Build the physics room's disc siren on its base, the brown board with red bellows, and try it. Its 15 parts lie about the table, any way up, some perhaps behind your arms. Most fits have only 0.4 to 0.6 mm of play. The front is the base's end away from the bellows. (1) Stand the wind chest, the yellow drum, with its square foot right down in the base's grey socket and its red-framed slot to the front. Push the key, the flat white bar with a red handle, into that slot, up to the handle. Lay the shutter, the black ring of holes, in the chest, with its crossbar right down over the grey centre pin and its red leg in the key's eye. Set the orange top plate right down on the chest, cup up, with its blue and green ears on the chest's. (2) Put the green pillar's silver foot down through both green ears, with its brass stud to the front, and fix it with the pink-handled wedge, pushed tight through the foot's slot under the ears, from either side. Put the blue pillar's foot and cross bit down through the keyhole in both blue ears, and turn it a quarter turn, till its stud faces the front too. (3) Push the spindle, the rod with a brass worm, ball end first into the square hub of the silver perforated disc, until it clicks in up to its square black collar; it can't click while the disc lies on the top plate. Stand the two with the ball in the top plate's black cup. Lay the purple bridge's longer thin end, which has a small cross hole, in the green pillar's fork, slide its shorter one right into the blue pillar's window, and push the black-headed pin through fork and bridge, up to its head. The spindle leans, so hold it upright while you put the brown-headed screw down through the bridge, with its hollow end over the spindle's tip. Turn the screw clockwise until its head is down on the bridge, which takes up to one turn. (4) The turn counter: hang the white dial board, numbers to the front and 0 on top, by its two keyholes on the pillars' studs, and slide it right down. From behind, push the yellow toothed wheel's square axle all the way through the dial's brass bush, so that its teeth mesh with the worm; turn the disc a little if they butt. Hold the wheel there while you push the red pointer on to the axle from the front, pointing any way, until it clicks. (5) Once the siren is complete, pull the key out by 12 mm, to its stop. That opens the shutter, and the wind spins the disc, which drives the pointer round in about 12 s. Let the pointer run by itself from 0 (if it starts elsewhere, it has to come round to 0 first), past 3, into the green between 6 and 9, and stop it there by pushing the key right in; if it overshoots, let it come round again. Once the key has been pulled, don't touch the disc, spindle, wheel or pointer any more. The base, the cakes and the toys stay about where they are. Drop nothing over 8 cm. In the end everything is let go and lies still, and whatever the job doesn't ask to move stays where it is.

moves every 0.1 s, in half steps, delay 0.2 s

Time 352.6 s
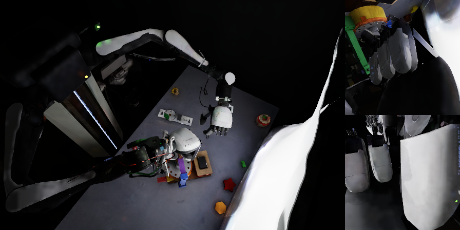C561 R510674305502600502412503452020 L538700345426566487517500401031

R500500500500500500483
R500500500500500500483
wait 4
R500500500500514500490
R500500500500530500490
R500500502498532498490
R499500504497530497490
R499500504496532499490
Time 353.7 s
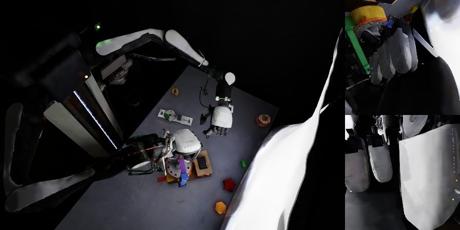C561 R511674305502600503405503469020 L538700345426566487517500401031

R499500504496532499490
R499500506496532499490
R499502506496534499490
R499502506496536501490
R499502506496536501490
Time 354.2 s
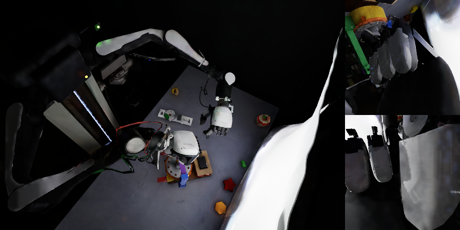C561 R511675304503600502400503505020 L538700345426566487517500401031

R499500506498536502490
R499500506498536502490
R499502504498536502490
R499502506498538502490
R501502506498538502490
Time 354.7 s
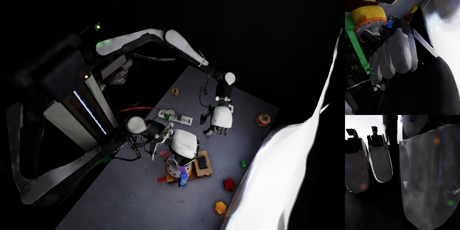C561 R510675304504600501406503534020 L538700345426566487517500401031

R501502506498538502490
R501502506500538502490
R501502504500540502490
R501502504498540502490
R501502504498540502490
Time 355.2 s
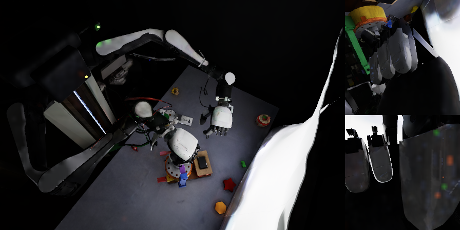C561 R510675304503600500423503564020 L538700345426566487517500401031

R501502506500536502490
R503502505500534502490
R503502505500520502490
R503502505500506500490
R501500504
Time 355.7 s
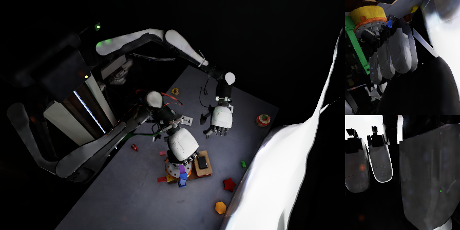C561 R510675304502600498444503583020 L538700345426566487517500401031

hold
hold
R502502502500500500525
R502500502500500500525
R502500502500500500522
R500500500500500500513
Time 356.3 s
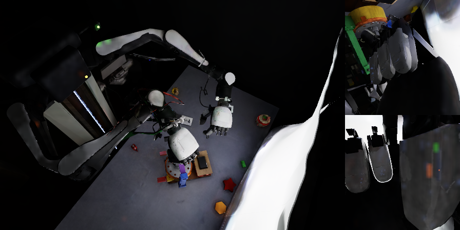C561 R510675305502600498444503583029 L538700345426566487517500401031

R498500498500500500509
R498500498500500500507
R500500498500500500506
R500500498500502500506
R500500500500500500505
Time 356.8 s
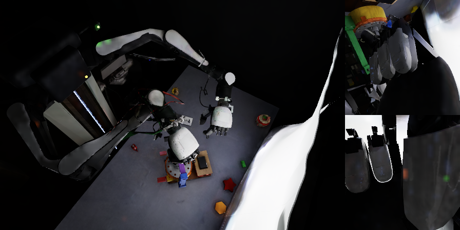C561 R511675305502600498443503582035 L538700345426566487517500401031

R500500500500500500505
R500500500500500500505
R500500500500484500505
R500500502500470500505
R500500500500462500505
R498500498500462500505
R500498498502460498505
R499496496502460498505
R499496496502462498505
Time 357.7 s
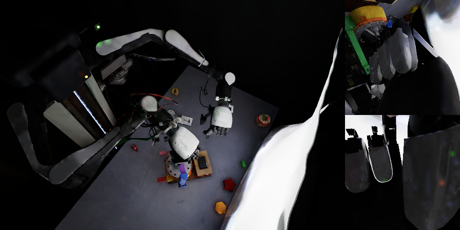C561 R511676306501600498420502560035 L538700345426566487517500401031

R499496496501464496505
R500498498501462496505
R498498498502460498505
R501498496502462498505
R501494494503464497505
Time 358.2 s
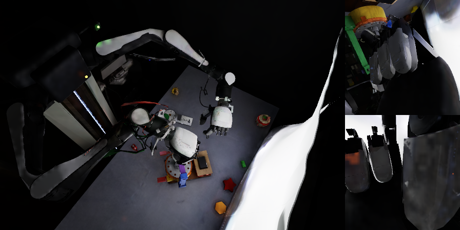C561 R510676306501600499405502532035 L538700345426566487517500401031

R501494496502464498505
R503496497502464498505
R505494497503464497505
R504494493503464497505
R504494493505466497505
